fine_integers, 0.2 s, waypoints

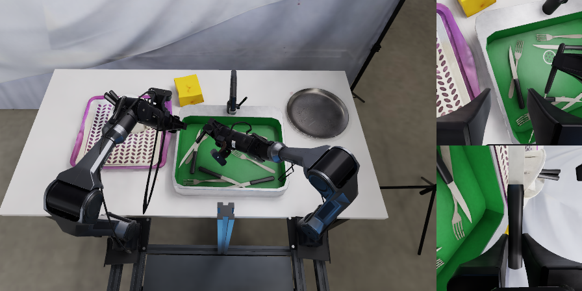R 325 30 163, 58 69 -43, 13 44 89, 16. L 313 147 218, 34 -29 -89, -37 -92 16, 42. Camera -170 3 974, 47 -1 -88, -2 -100 0
32486,2980,16267,5998,22486,13273,1585,31282,14700,21757,28053,-4919,5761,4241

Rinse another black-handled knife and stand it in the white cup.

32978,4272,17821,2414,20555,13214,0,29811,10562,20704,26323,-7741,4934,4196
